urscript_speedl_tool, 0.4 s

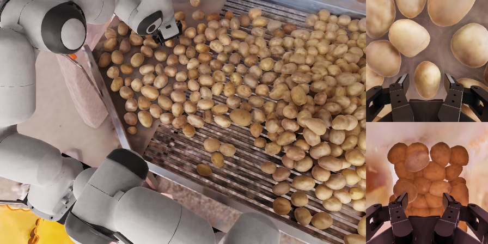R -195 1263 12, 19 97 -15, -15 -12 -98, 58. L -62 986 772, 8 99 14, -91 13 -38, 56. Camera 995, 0 93 36, 100 0 0

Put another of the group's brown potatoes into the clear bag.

speedl(in_tool([0.000, 0.000, 0.000, 0.00, 0.00, 0.00]), a=5) # right
rq_move(82) # right
speedl(in_tool([0.003, 0.004, -0.002, 0.00, 0.01, 0.00]), a=5) # left
rq_move(88) # left
